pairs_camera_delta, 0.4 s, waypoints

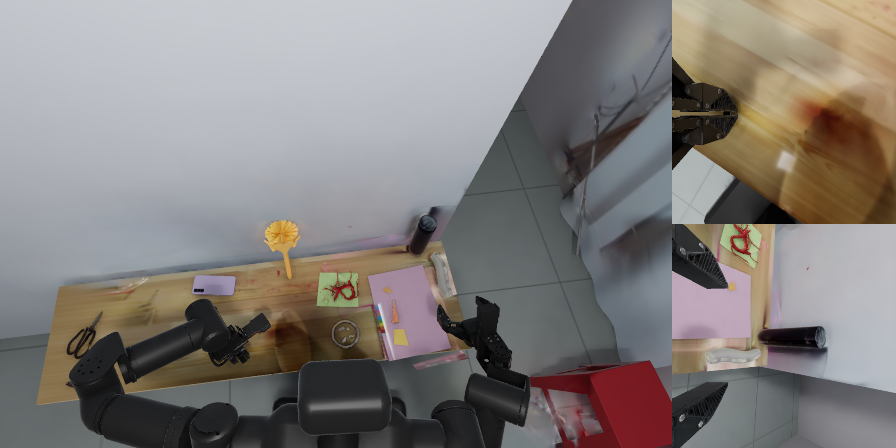R 354 219 1151, -18 -47 87, 98 -19 10, 108. L -300 425 1286, 1 44 90, 61 71 -36, 7. Camera 1353, -1 -44 -90

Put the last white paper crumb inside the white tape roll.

L: position x=+7 y=-15 z=-30 rotation rx=+0.1 ry=+0.0 rz=+0.0 grip=-4
